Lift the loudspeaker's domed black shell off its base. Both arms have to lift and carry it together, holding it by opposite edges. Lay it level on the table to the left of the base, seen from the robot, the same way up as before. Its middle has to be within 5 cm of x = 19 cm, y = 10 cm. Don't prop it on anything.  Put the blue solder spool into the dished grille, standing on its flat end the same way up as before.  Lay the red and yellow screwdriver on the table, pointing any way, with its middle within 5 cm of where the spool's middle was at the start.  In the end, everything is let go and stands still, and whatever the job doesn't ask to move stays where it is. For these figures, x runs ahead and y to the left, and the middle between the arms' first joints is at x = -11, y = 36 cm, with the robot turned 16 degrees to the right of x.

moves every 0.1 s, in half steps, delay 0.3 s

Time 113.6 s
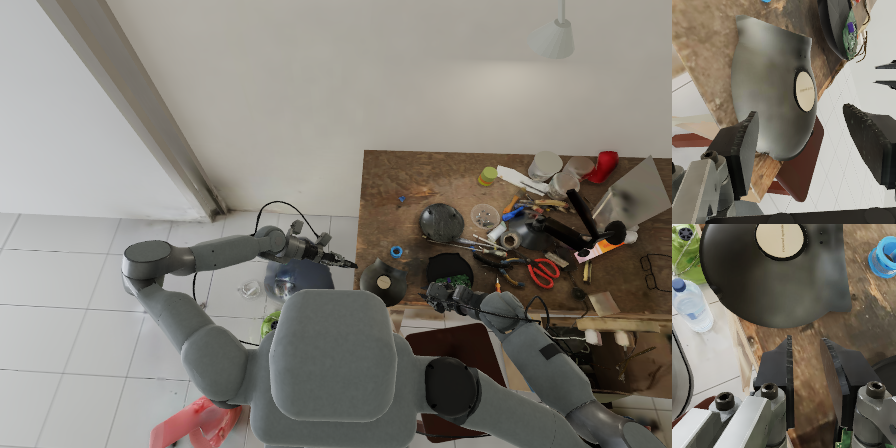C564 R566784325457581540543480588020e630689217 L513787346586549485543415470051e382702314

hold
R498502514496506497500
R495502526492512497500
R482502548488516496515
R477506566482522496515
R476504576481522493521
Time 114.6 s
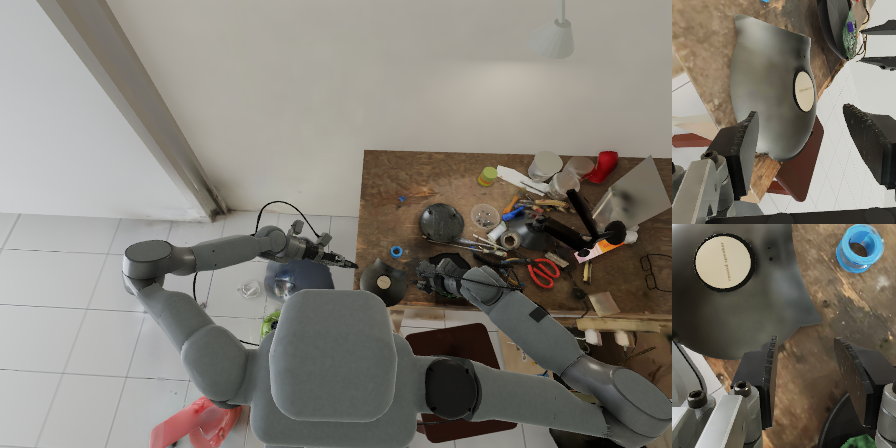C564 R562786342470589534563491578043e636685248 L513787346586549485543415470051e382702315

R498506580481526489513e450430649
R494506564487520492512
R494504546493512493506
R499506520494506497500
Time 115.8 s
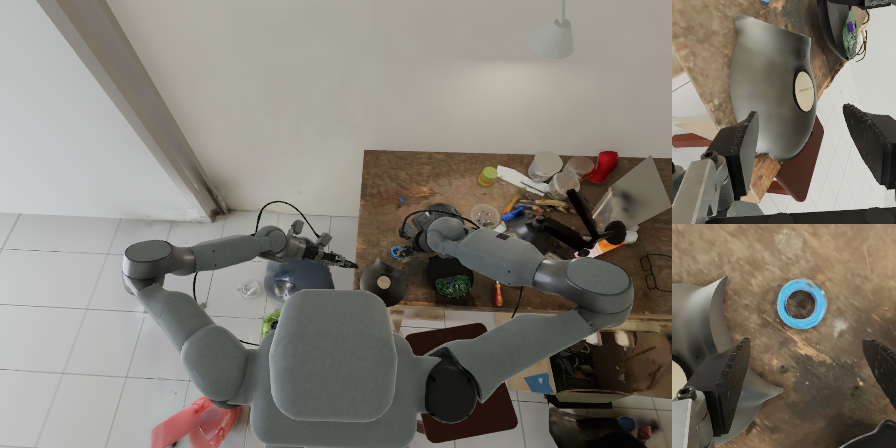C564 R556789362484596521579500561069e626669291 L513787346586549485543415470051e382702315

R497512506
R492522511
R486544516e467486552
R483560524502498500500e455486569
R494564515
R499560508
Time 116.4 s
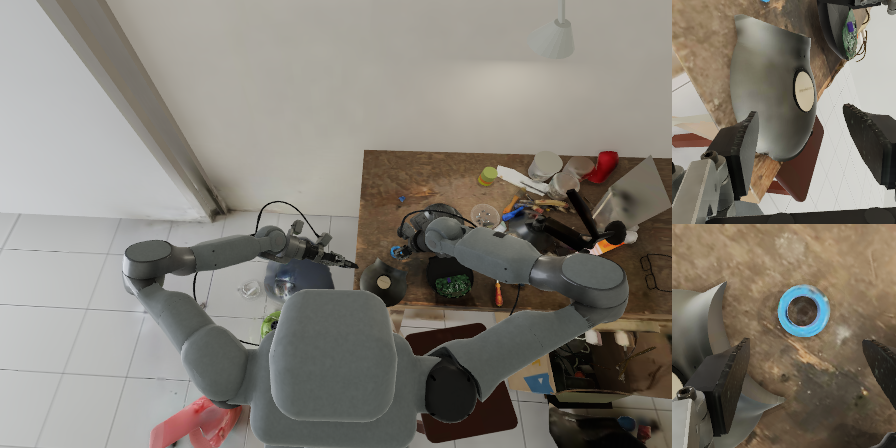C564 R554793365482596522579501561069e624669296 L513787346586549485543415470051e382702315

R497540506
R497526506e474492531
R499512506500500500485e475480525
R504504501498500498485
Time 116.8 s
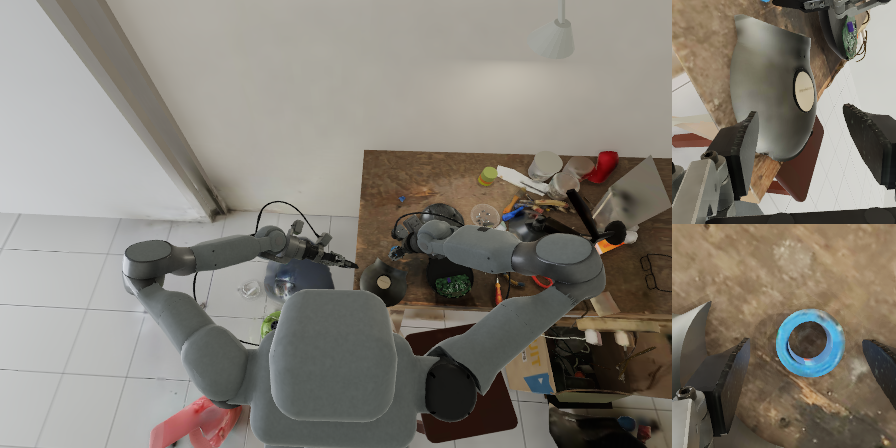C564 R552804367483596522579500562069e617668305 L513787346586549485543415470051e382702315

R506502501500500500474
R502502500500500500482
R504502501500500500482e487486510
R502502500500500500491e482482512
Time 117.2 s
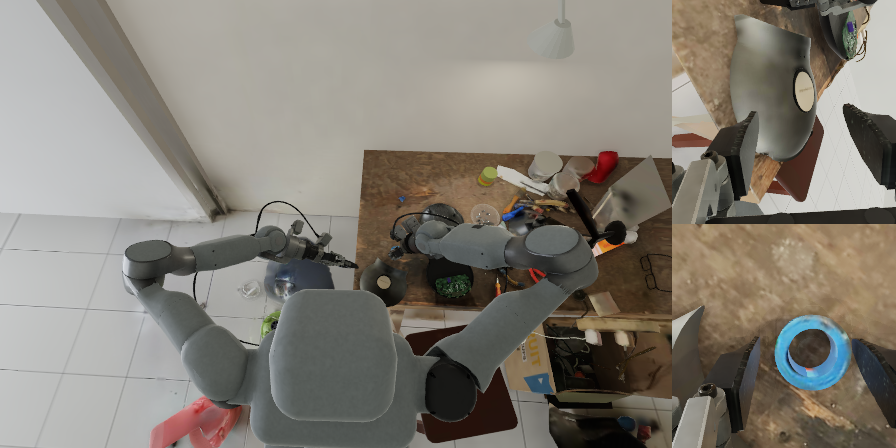C564 R552805368482596522579500562051e614666309 L513787346586549485543415470051e382702315

R502502498500500498492
R502502498500500498492
R502502498500500498492
hold
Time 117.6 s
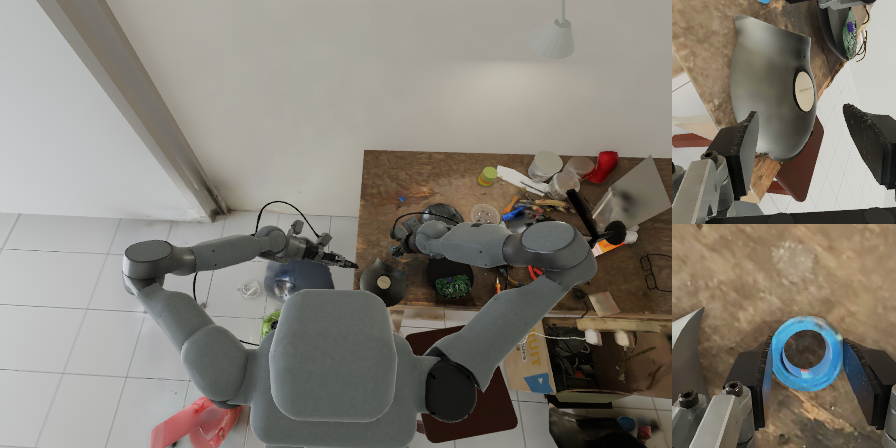C564 R552805368482596522579501562042e612665310 L513787346586549485543415470051e382702315

hold
hold
hold
hold
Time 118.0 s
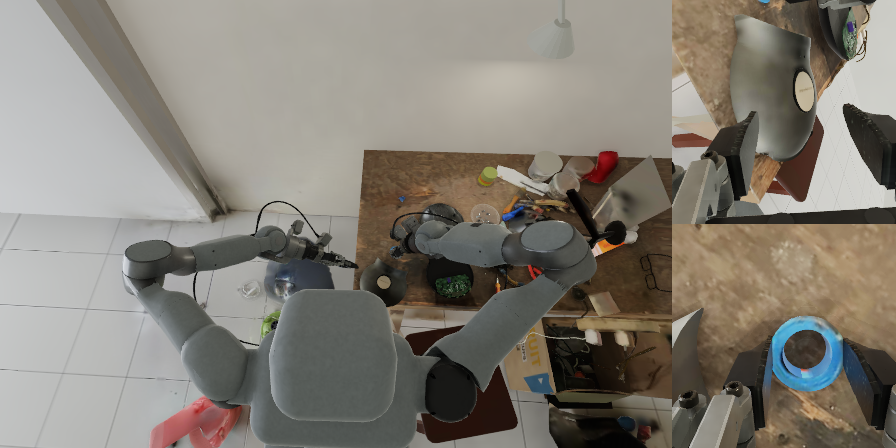C564 R552805368483596522579500562042e612664310 L513787346586549485543415470051e382702315

R502488498
R502476498
R500450502
R502432502
R522440519500508502490e501452474
R542456530500516502490e496458481
R572478548502522500490
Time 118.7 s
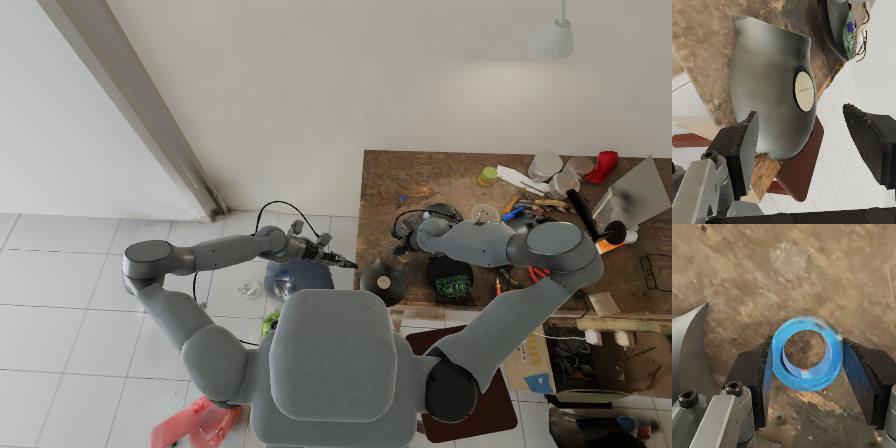C564 R553797368484596522579499561042e613660307 L513787346586549485543415470051e382702315

R585492556502528500490
R597500557500530500490
R595500559500528500490e496498503
R595500559500530500490e491496511
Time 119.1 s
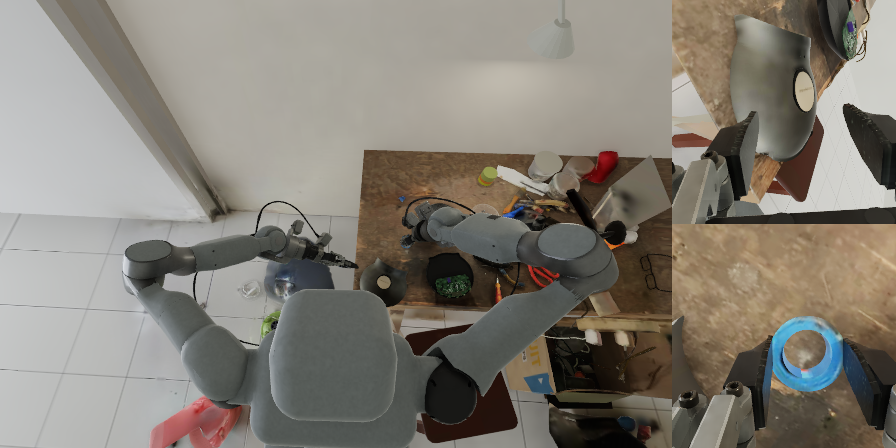C564 R565792375486596524587501549042e614655304 L513787346586549485543415470051e382702315

R597498561502530498490
R595498559502528498490
R591502556500528500490
R571500544500522500490e483502520
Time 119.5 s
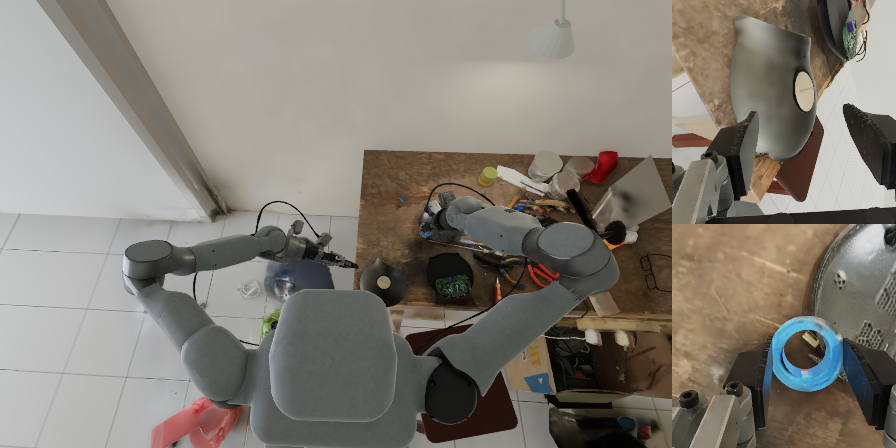C564 R583792387491596526595500530042e613656304 L513787346586549485543415470051e382702315

R548498535502514500490e479494521
R524496517502506498490
R511498508
hold
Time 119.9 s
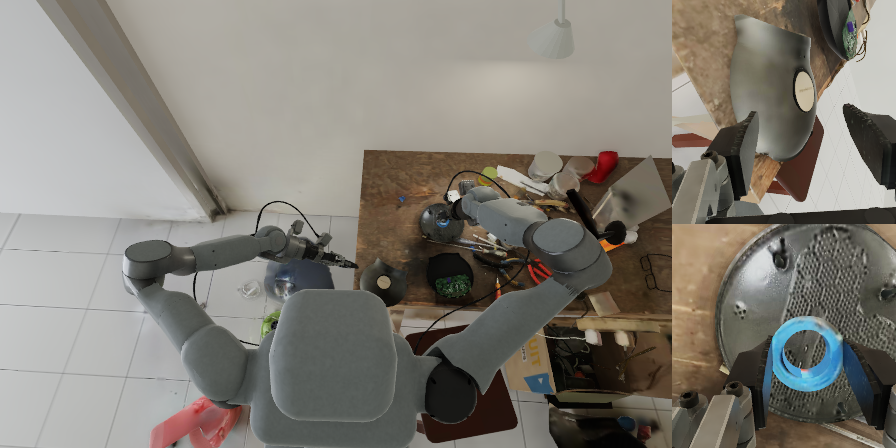C564 R597792395495596527599501515042e612657307 L513787346586549485543415470051e382702315

R496498503
R496498501
R496498501
hold
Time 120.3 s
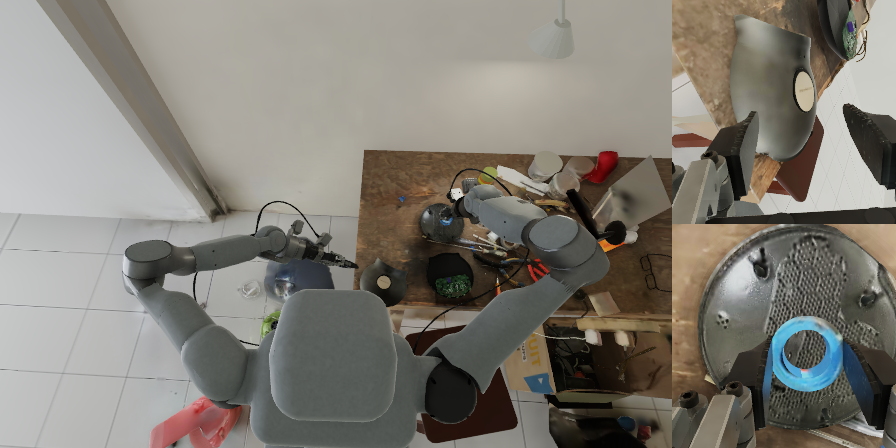C564 R599792396497596528599499514042e611657308 L513787346586549485543415470051e382702315

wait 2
R494508501
R492516501
R488532496
R486540496e480512528
R490536497e479508525
R501528496
R504522497
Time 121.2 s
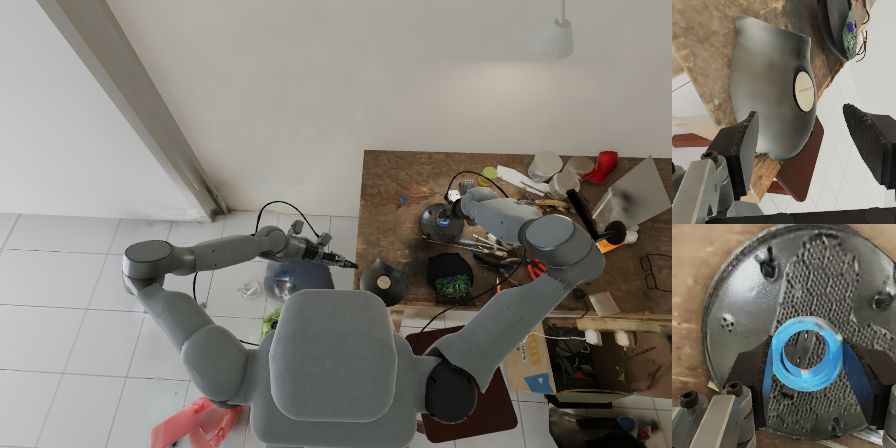C564 R596797396496596528599500514042e610659310 L513787346586549485543415470051e382702315

R502518498
R500510500498500500509
hold
R500500502500500502514
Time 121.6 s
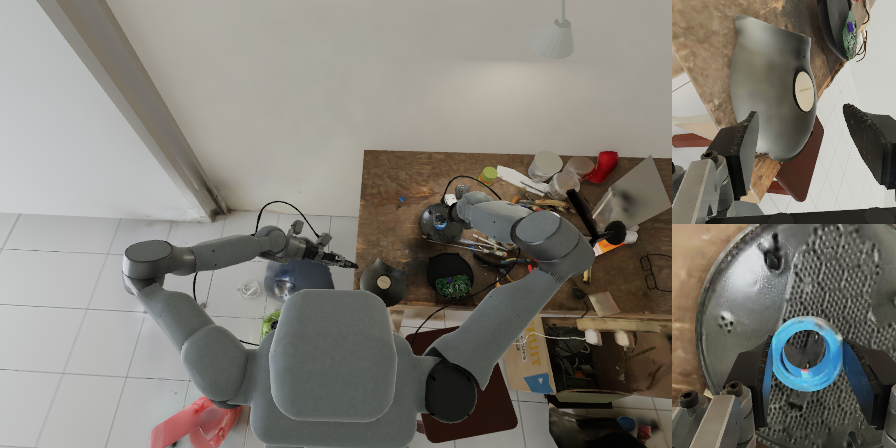C564 R596801395496596528599500514042e608660313 L513787346586549485543415470051e382702315

R500500498500500502513e489492507
R502500498500500500515e487490508
R504500499500500498508
R502500498500500500505
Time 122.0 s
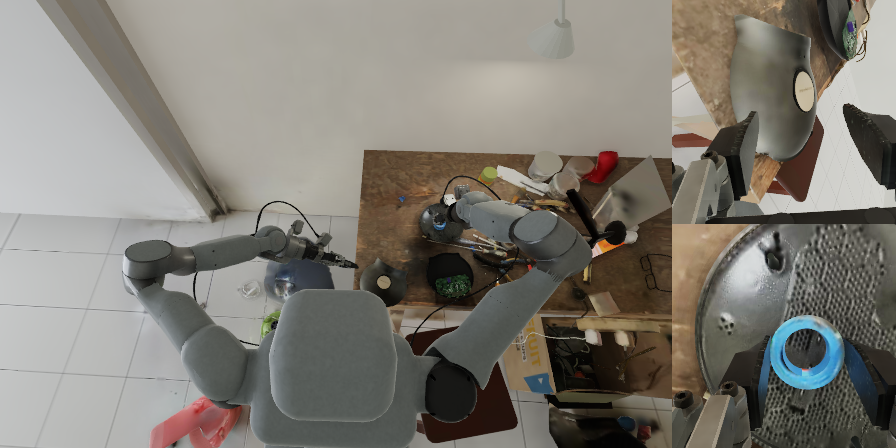C564 R596802396495596528599501514052e607661314 L513787346586549485543415470051e382702315

hold
hold
hold
hold
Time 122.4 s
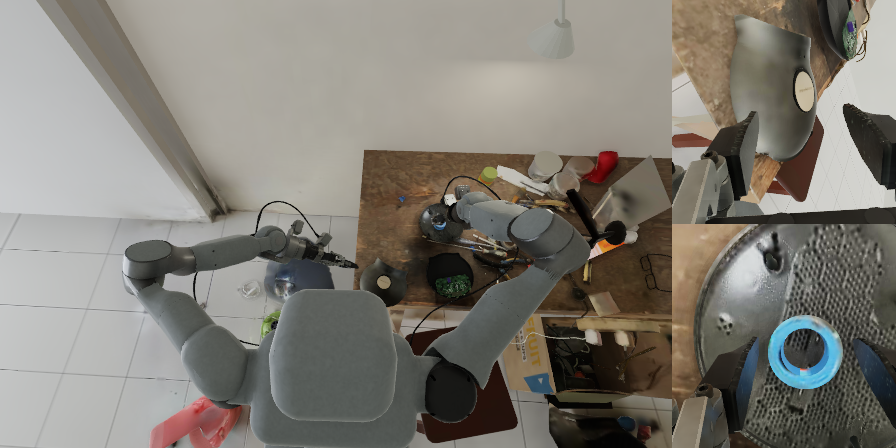C564 R596801396496596528599500514060e606659314 L513787346586549485543415470051e382702315

R503486496
R501472496
R501446494
R503428490
R516434472500504500500
R527452449500506500500
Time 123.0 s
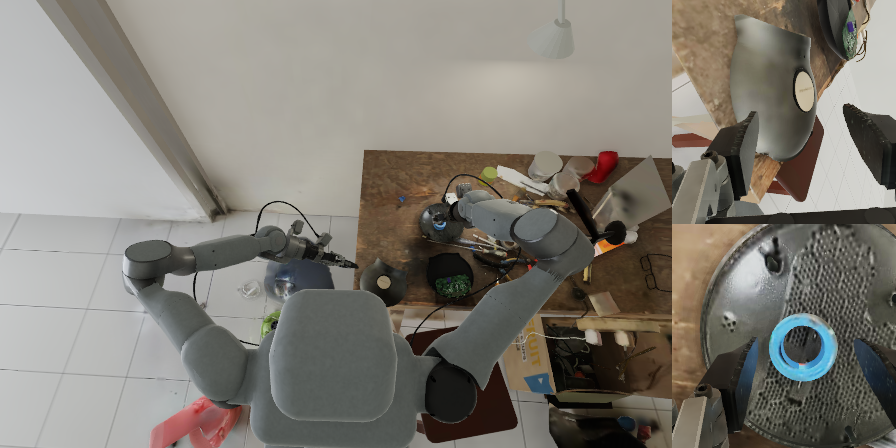C564 R596796395496596527599500514060e607656311 L513787346586549485543415470051e382702315

R544482413498508500496e531462435
R550498396498510500500e536470426
R555508386498512500494
R553508388498512502495
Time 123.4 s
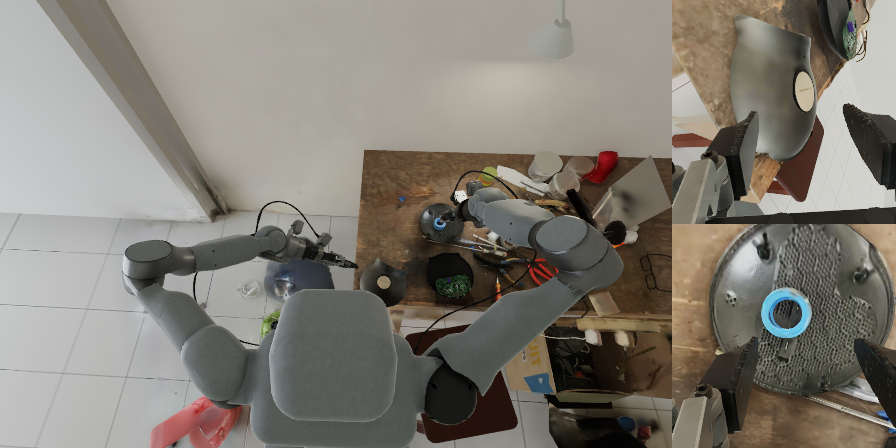C564 R602786386497596528599500510060e612648300 L513787346586549485543415470051e382702315

R553504390500512502494
R555504392500512500500
R553506390498512500495
R555504392500512500500
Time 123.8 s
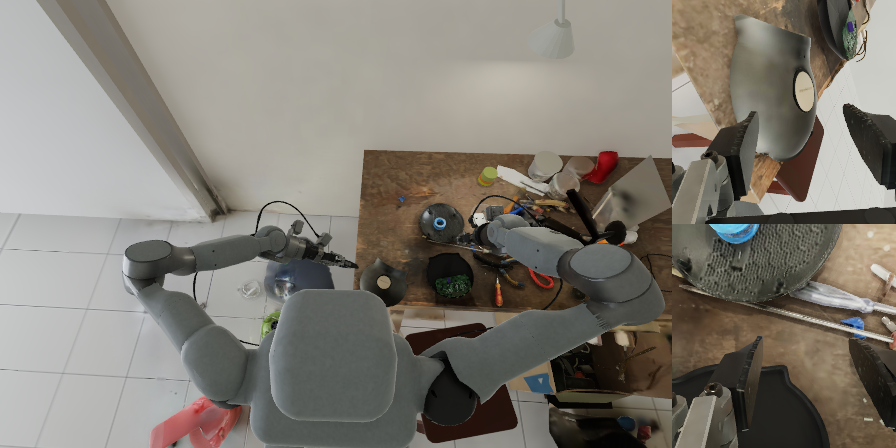C564 R614787364500596528600500502053e619644284 L513787346586549485543415470051e382702315

R555504392500512502495
R555506388498514502500
R559504391498514500494e490472454
R557504390498512498500e489474462
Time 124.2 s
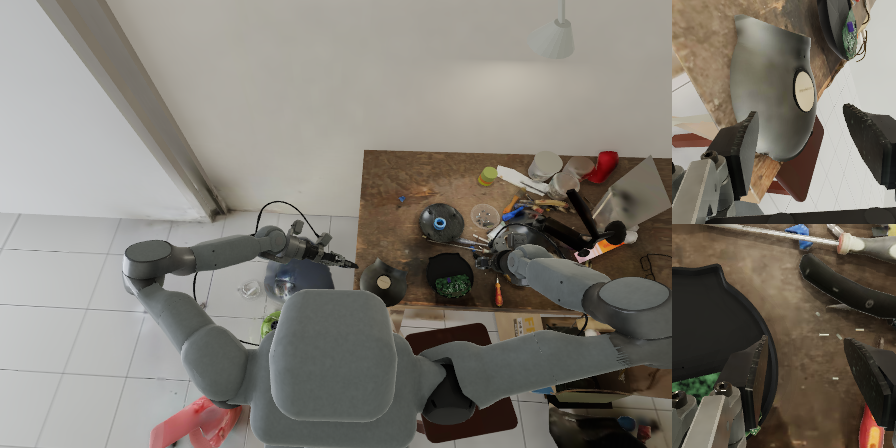C564 R625788343501596528600500494047e622640269 L513787346586549485543415470051e382702315

R543504417498508500500
R530502441498506500500
R516500474
R506500489
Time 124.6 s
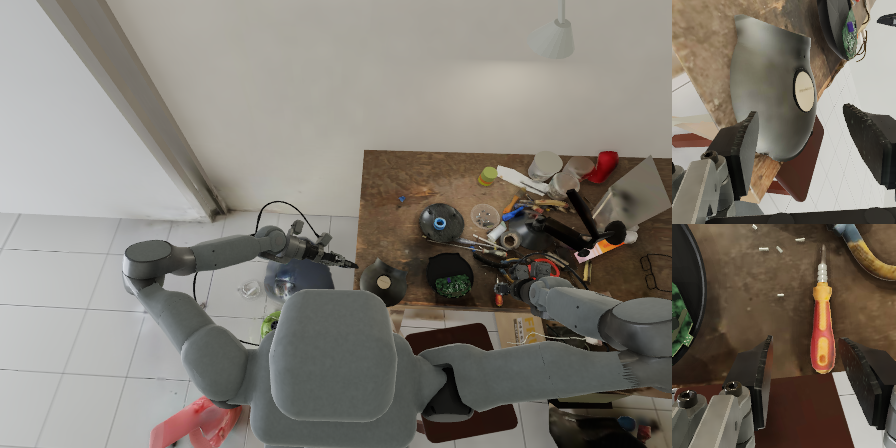C564 R636789323504596527599500486042e620635262 L513787346586549485543415470051e382702315

hold
hold
hold
R501512506
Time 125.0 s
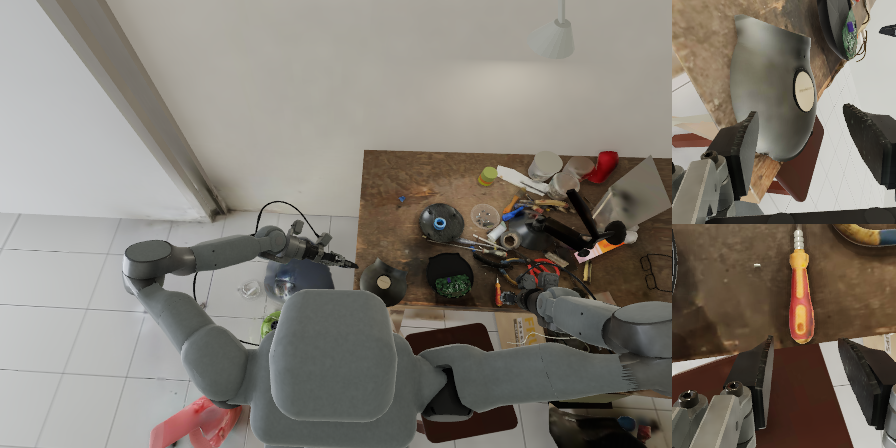C564 R638789319505596527599500484042e620635261 L513787346586549485543415470051e382702315

R501524510502496500500
R504546519502494500494
R507560523500494500494
R507560523500498500495
R508552519
R504536513
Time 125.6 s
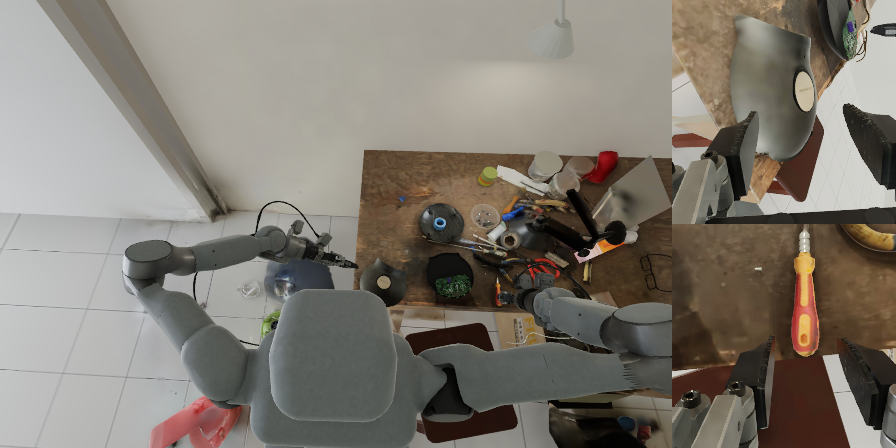C564 R638797322503596527599500488037e624642262 L513787346586549485543415470051e382702315

R503524506
R505512505500500500491
R504506501500500500491
R502502500500500500484
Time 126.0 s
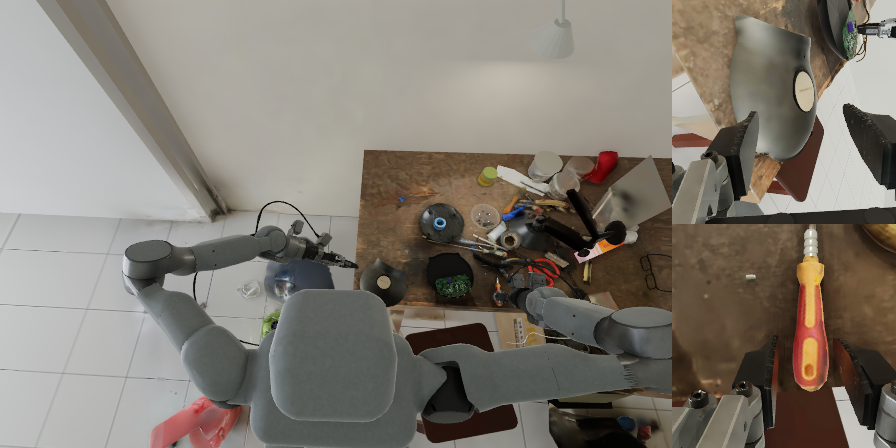C564 R638805325503596528599500488036e629650262 L513787346586549485543415470051e382702315

R500502500500500500488
R500502500500500500488
R500502500500500500491
R500502500500500500492
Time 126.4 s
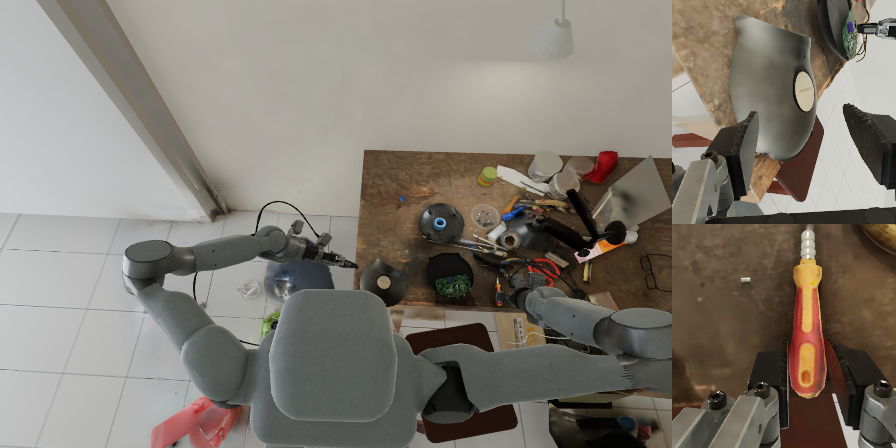C564 R639805325503596528599500488021e629651262 L513787346586549485543415470051e382702315

R500502500500500500492
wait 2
R500488500
R500474500
R500444502
R500424502
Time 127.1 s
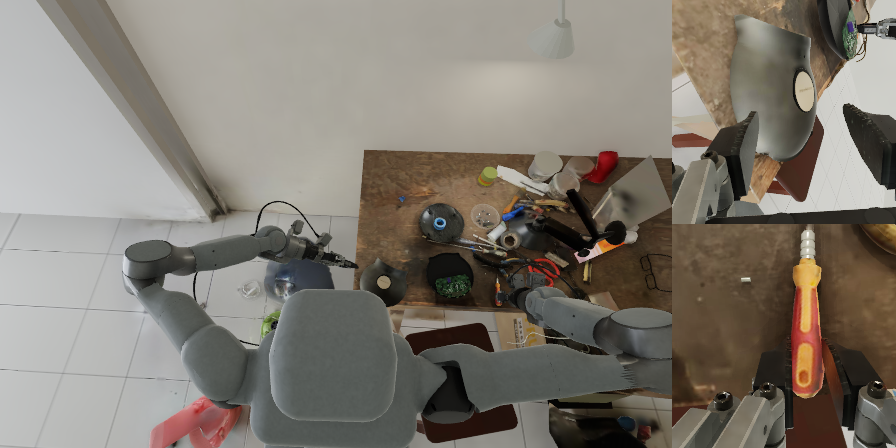C564 R639805325503596528599500488021e628649262 L513787346586549485543415470051e382702315

R489424507
R475436509498498500490
R432462525500488502490
R401482546502480500490
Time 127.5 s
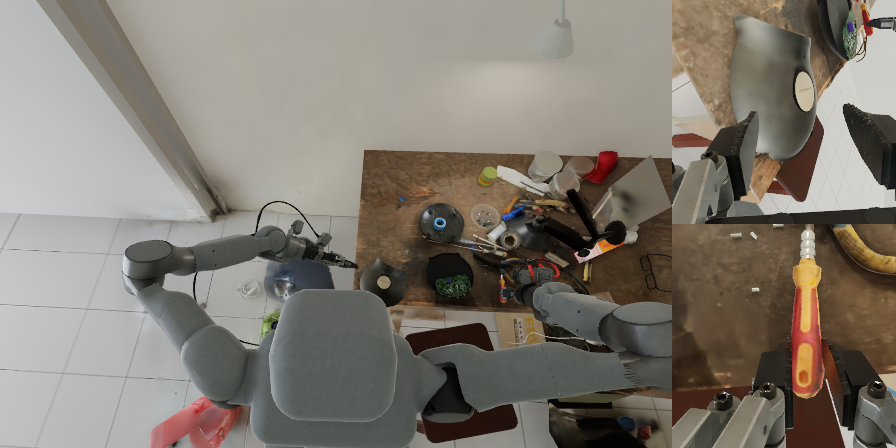C564 R639792326504596528599500488021e624641263 L513787346586549485543415470051e382702315

R380496551500478502490
R376498552500478502490
R376500554500480502490
R374502552500480502490
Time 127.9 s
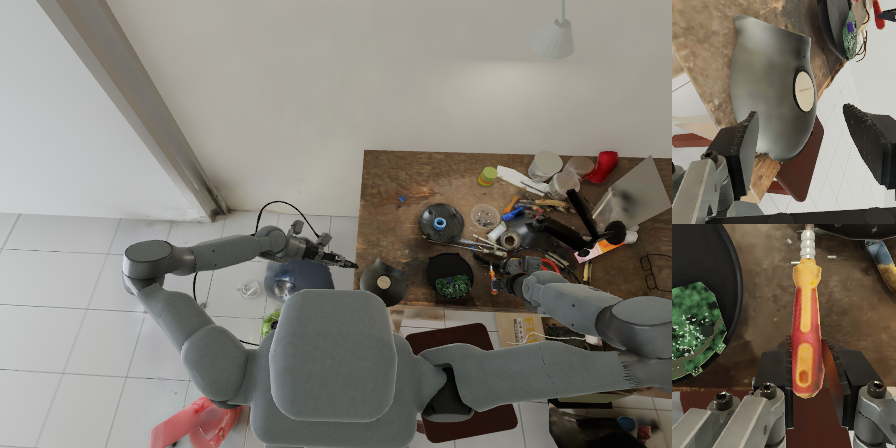C564 R623787333501596528600499499021e621637264 L513787346586549485543415470051e382702315

R374502552500478502490
R374502552500478502490
R376500552500478502490
R376502550500478502490
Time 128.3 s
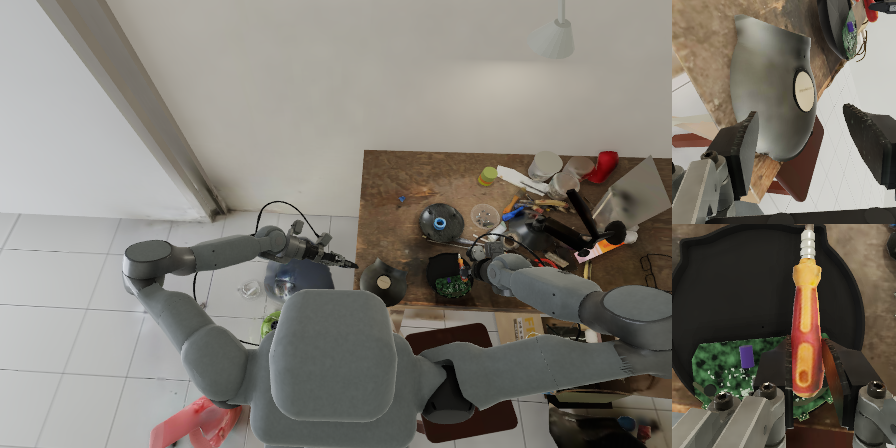C564 R599787344497596528599499513021e622642272 L513787346586549485543415470051e382702315

R378502551500478500490
R380502551500478500490
R391510550500478500490e454514591
R401518548500480500490e455522585
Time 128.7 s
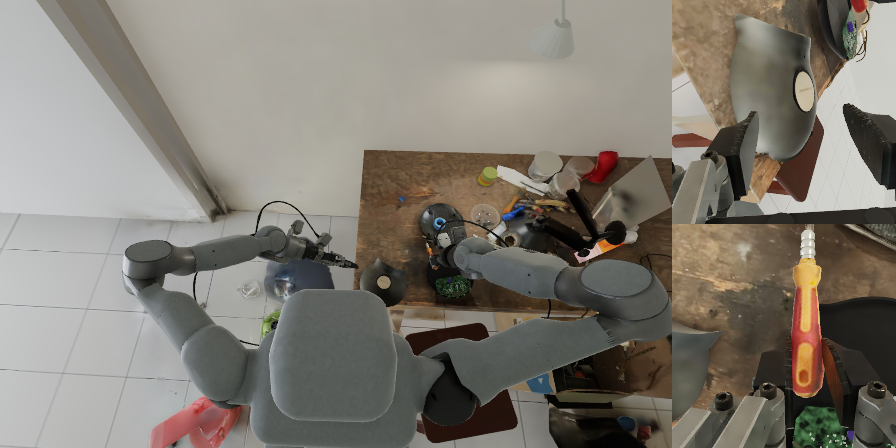C564 R575787355492596527596500527021e619646286 L513787346586549485543415470051e382702315

R438540526498490500490
R470554514
R494566501
R498564500
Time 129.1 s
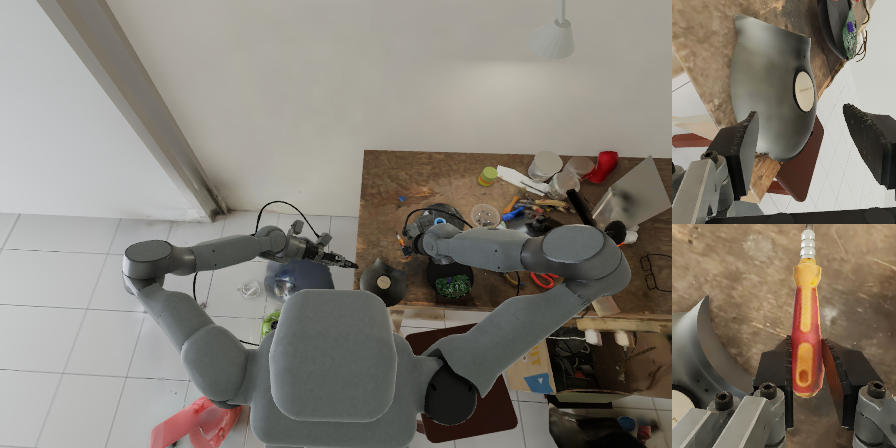C564 R555791364489596526592500540021e611650303 L513787346586549485543415470051e382702315

R502548498
R502530500e503526510
R499514504e503516504
R500510502
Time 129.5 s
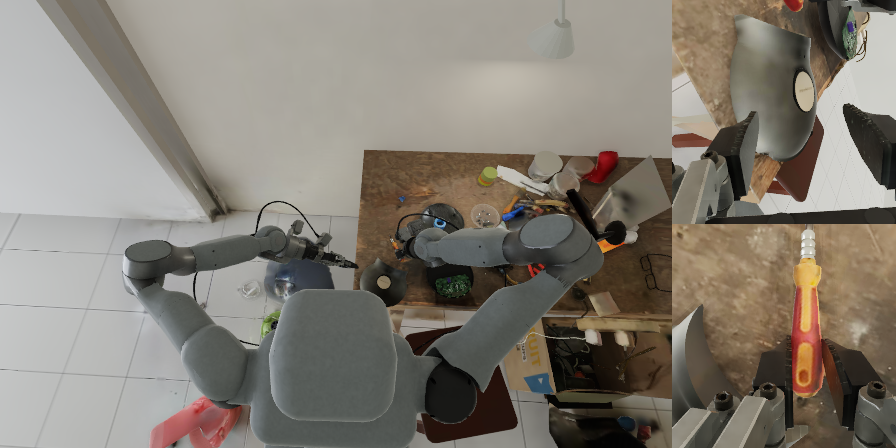C564 R555803363489596525592501539021e608656310 L513787346586549485543415470051e382702315

R500506502
R500502502
hold
hold
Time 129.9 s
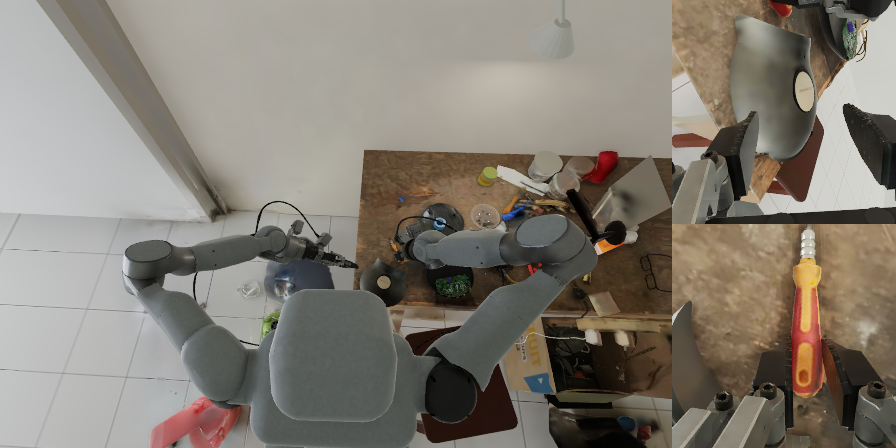C564 R555805364489596525592501539021e608659312 L513787346586549485543415470051e382702315

R502500500500500500507
hold
R502500500500500500514
R502500500500500500508
R500500500500500500517
R500498500500500500511
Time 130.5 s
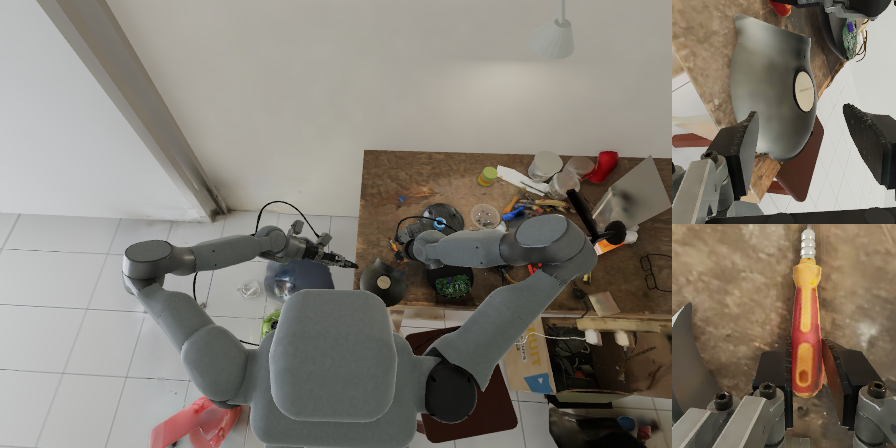C564 R555805364489596525592500539022e608659312 L513787346586549485543415470051e382702315

R500476500500500500510
R500454500
R501428494
R504414484
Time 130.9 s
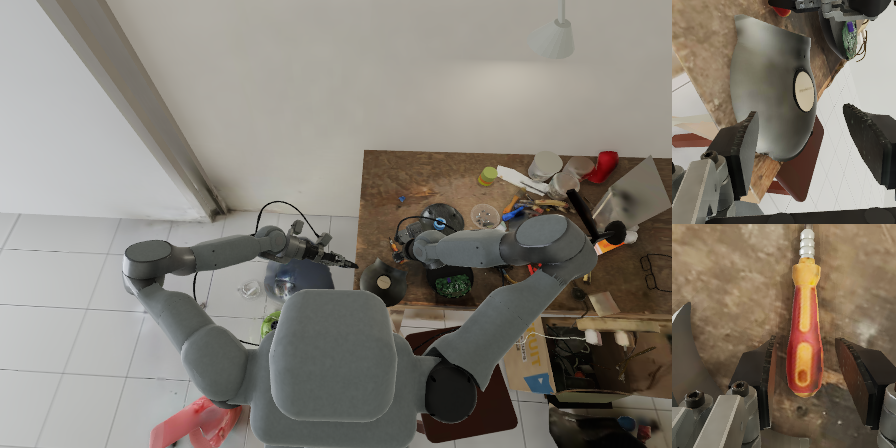C564 R555804364489596525592500539040e609657310 L513787346586549485543415470051e382702315

R507404481
R507400477e529450419
R504422482e519460436
R502444488
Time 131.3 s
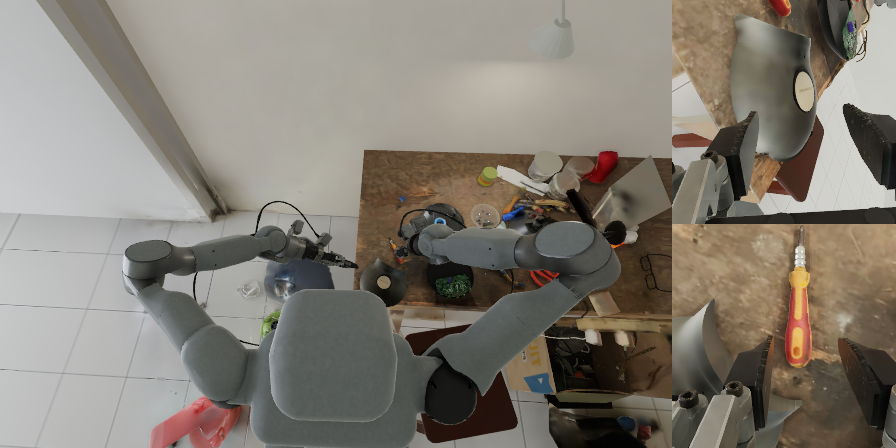C564 R556788361489596525592500539042e612649301 L513787346586549485543415470051e382702315

R501474490
R499492496
R499500494
R499500496
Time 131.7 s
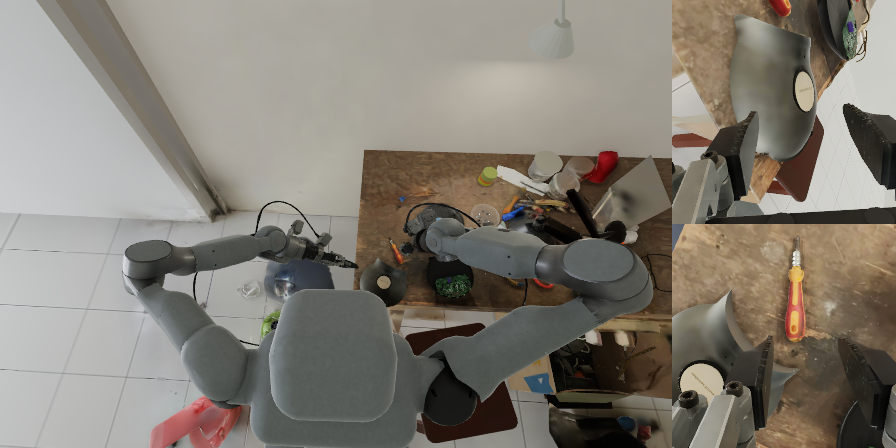C564 R557776359489596526592500539042e615643291 L513787346586549485543415470051e382702315

R499500496
R499500496
R499500496
R499500496
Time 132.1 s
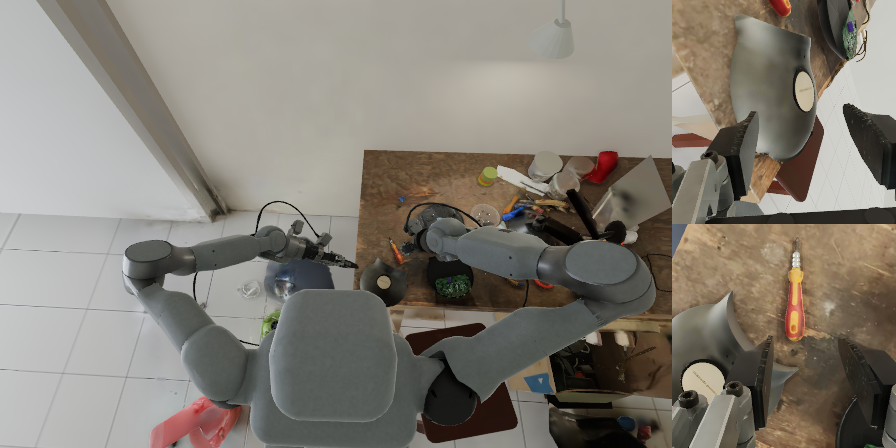C564 R557776359489596526592500539042e615642290 L513787346586549485543415470051e382702315

R498502498
R498502498
hold
hold
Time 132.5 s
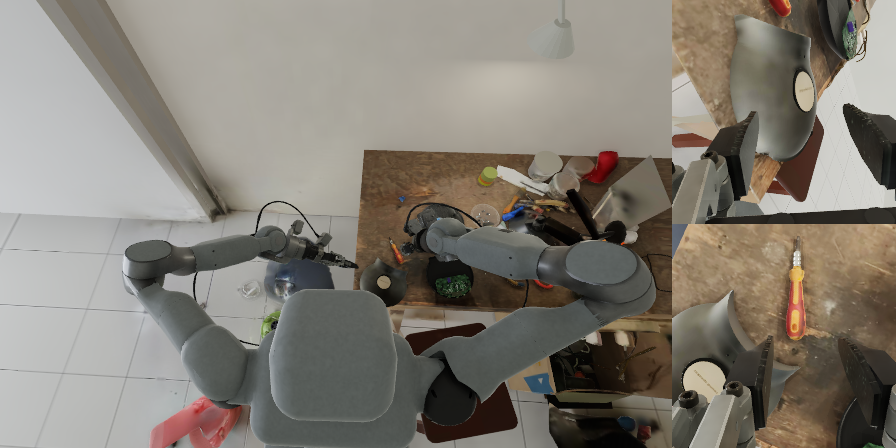C564 R557776359489596525592500539042e615642290 L513787346586549485543415470051e382702315

hold
hold
hold
hold
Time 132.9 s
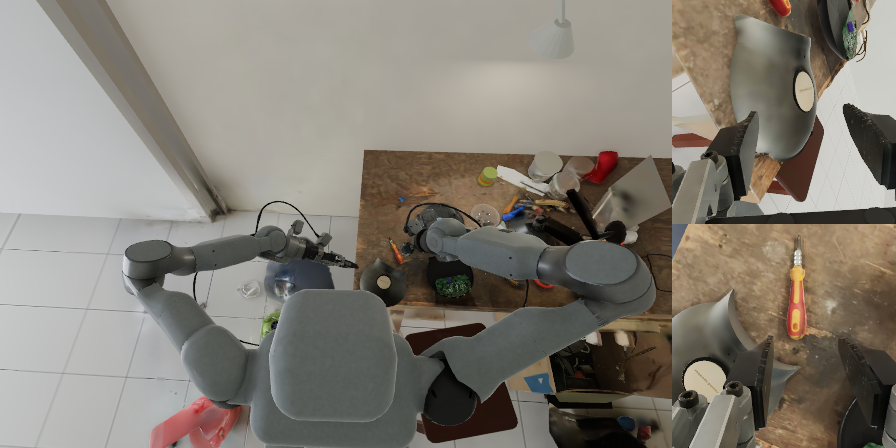C564 R557776359489596525592500539042e615642290 L513787346586549485543415470051e382702315

done
